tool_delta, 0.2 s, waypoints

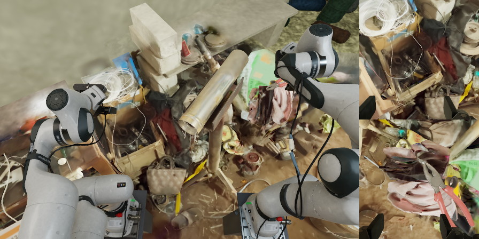R 528 775 674, 16 97 19, 15 -21 97, 76. L -354 802 519, 3 89 46, 100 -1 -4, 89. Camera 1195, 0 86 51, 100 0 0

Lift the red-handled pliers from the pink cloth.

R493532504504491472499
